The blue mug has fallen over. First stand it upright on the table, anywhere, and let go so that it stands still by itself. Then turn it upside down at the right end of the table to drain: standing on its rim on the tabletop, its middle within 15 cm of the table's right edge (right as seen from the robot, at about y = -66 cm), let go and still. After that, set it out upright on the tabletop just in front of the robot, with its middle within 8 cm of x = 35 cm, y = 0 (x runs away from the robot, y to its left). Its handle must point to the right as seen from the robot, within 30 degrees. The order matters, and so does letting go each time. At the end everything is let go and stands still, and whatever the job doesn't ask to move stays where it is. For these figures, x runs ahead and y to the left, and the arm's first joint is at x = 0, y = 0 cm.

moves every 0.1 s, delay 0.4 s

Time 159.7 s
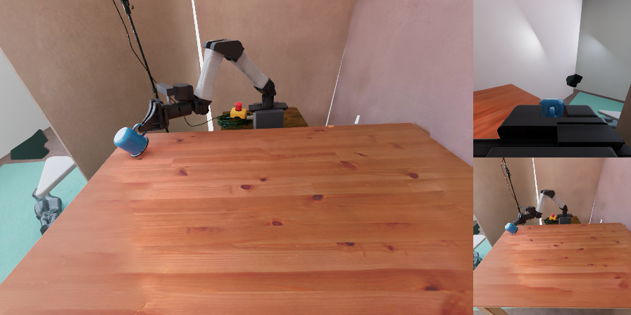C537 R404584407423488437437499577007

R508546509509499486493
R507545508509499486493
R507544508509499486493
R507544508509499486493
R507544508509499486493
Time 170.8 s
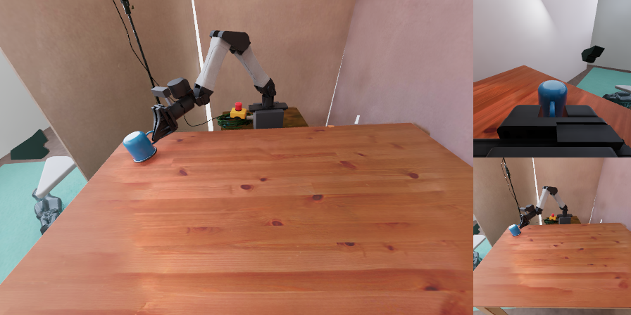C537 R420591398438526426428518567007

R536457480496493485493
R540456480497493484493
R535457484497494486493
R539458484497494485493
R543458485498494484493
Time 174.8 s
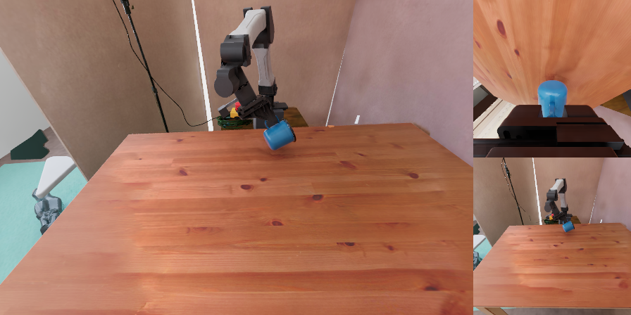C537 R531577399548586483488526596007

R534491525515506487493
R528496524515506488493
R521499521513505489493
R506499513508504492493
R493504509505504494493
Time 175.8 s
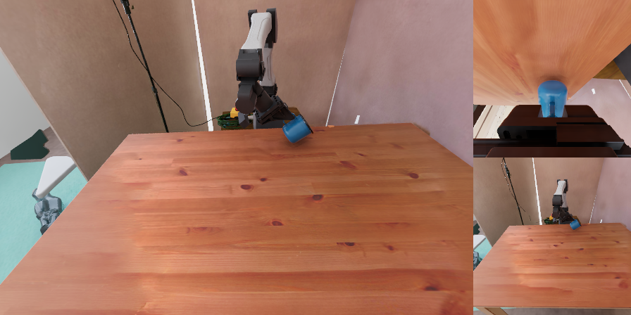C537 R543582410563577502497500600007

R465532504500497506493
R469532504500496508493
R473532504500496509493
R476531504500495510493
R478531504500495510493
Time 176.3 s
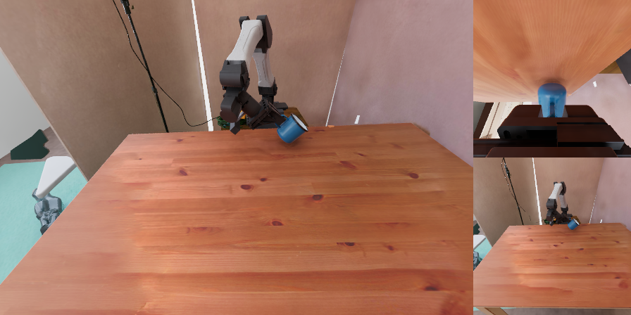C537 R535584410570571501501497600007

R478531503500496510493
R480530503500496510493
R481529503500496510493
R481530503499495510493
R481529502499495510493
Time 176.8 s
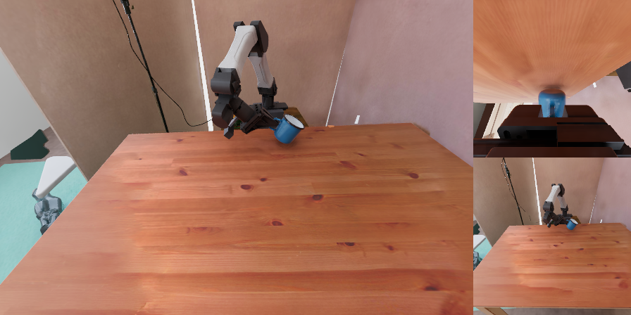C537 R530587410571571502501497600007

R483528502499496510493
R484525502499496510493
R486522502499496509493
R486522502499496509493
R486521501499496509493
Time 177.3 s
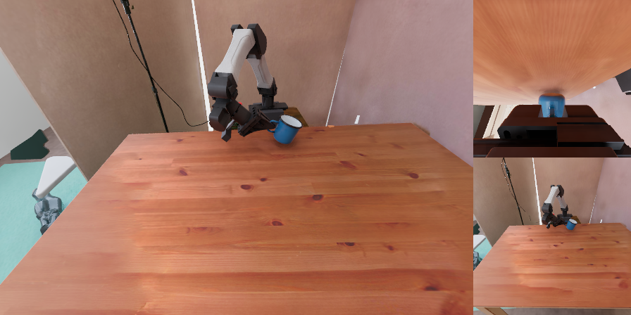C537 R528590411571571503500496600007

R487520501498496509493
R488518501498497509493
R491513501499498507493
R494509501500499504493
R497505501
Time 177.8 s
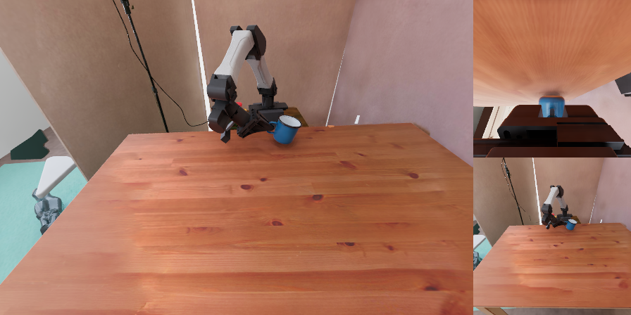C537 R527593411568573503498497600007

R499502502
hold
R502498502
R502497502
R502497502
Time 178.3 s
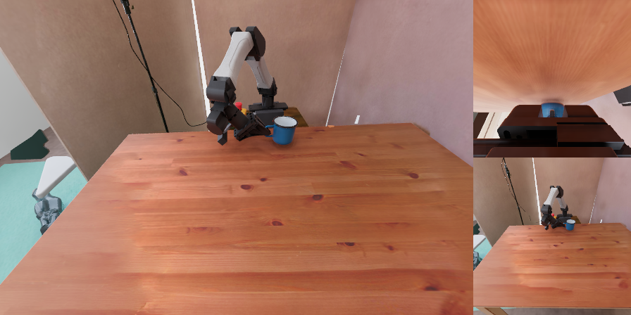C537 R524596411564577504497498600007

R502498501
R501498501
R501498501
R502498501
R501498501
R502498500
R502498500
R502498500
R502498500500500499540
R502498500500500499540
R502497499500500499538
R502496498499500499516
R502496498
R502496498
R502496498
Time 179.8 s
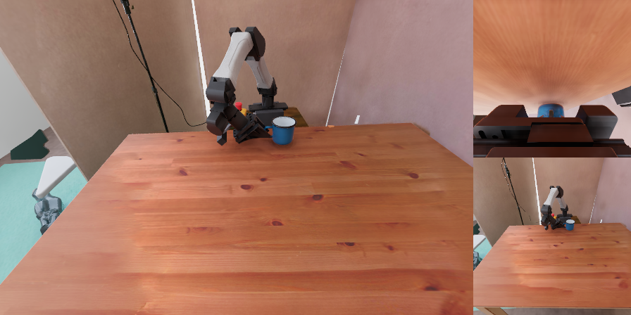C537 R524597412563578505496497600051

R502496498
R502496498
R497488498496501499500
R492480497493501500500
R486470497489500501500
R480459496485500502500
R479453496484500503500
R482451498484500504500
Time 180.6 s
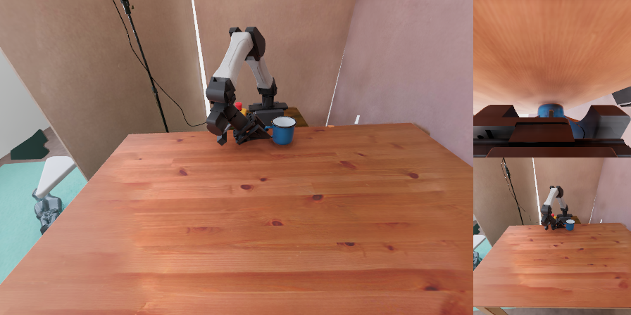C537 R523597412563577504496498600050

R488458500487500503500
R493465501490499501500
R496474501493499501500
R498479501495500500500
R499482501496500500500
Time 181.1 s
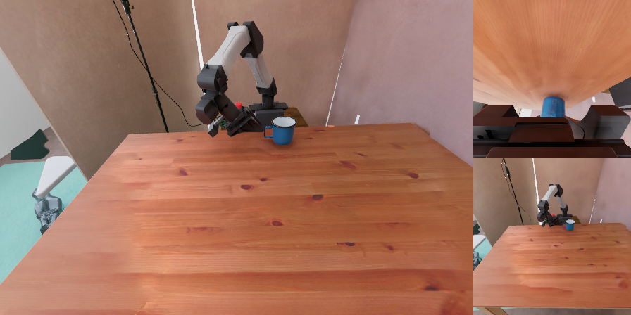C537 R516587410561579492497512599050

R499482501496500500500
R499483501496500501500
R498483501496501501500
R498484500496501501500
R499488500497501501500
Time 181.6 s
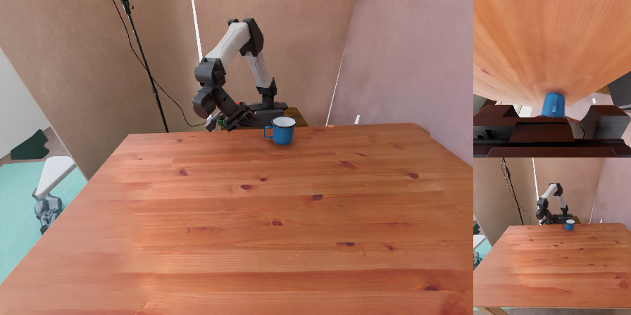C537 R516586410561579491496514599050

R500494500
hold
R501502500
R501503500
R501503500
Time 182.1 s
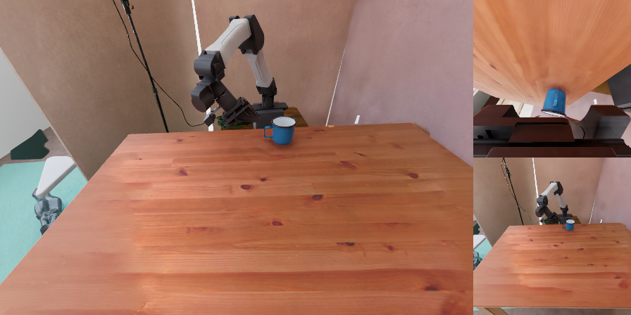C537 R515581410560579487497518598050

R501502500
R501502500
R501502500
R501502500
R501502500
